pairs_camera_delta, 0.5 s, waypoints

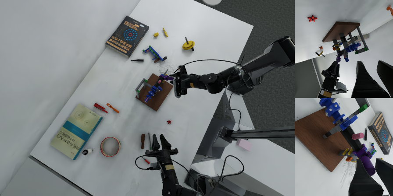R 123 -98 757, -59 -21 78, -17 -91 -37, 28. L 48 178 675, -19 -71 67, -94 -7 -34, 29. Camera 876, 0 -26 -97

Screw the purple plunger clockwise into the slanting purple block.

R: position x=+1 y=+1 z=-1 rotation rx=+40.0 ry=+14.5 rz=-53.0 grip=+1 | L: position x=+0 y=+0 z=+0 rotation rx=+0.0 ry=-0.1 rz=+0.0 grip=-1
